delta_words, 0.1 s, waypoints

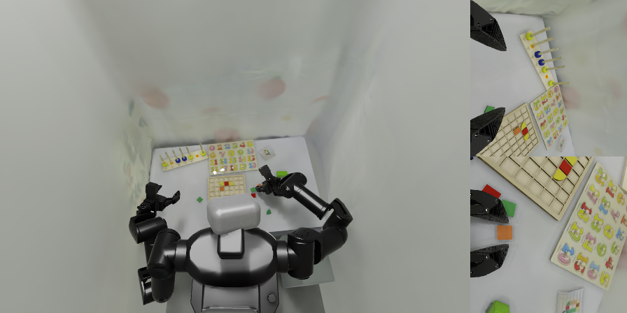R 137 1421 588, -30 86 41, 81 0 59, 36. L -348 1227 496, 25 60 76, 95 -1 -30, 92. Camera 1444, -1 87 49, 100 1 0

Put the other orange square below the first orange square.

R left 1 down 9 near 2 tipaway 0 open 1
